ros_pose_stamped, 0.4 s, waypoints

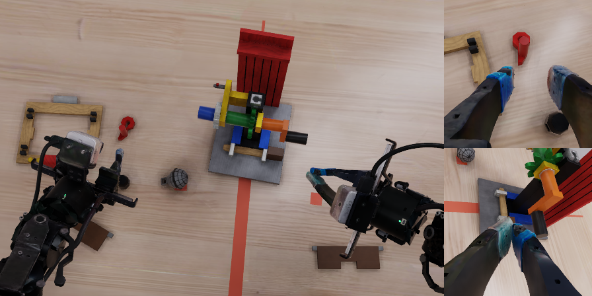R 290 -98 130, 45 81 -38, 84 -24 49, 0. L 326 208 52, 83 -24 -51, -27 -96 1, 28. Camera 45 9 909, 33 3 -94, 9 -100 0
right_pose: {position: {x: 0.2902, y: -0.0975, z: 0.1296}, orientation: {x: -0.573, y: -0.602, z: -0.540, w: 0.139}}
right_gripper: {position: 0.0000}
left_pose: {position: {x: 0.3256, y: 0.2080, z: 0.0523}, orientation: {x: 0.861, y: -0.117, z: 0.491, w: 0.071}}
left_gripper: {position: 0.0276}

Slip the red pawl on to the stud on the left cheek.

right_pose: {position: {x: 0.2903, y: -0.0977, z: 0.1296}, orientation: {x: -0.573, y: -0.602, z: -0.539, w: 0.138}}
left_pose: {position: {x: 0.3696, y: 0.2027, z: 0.0284}, orientation: {x: 0.860, y: -0.117, z: 0.493, w: 0.061}}
left_gripper: {position: 0.0277}
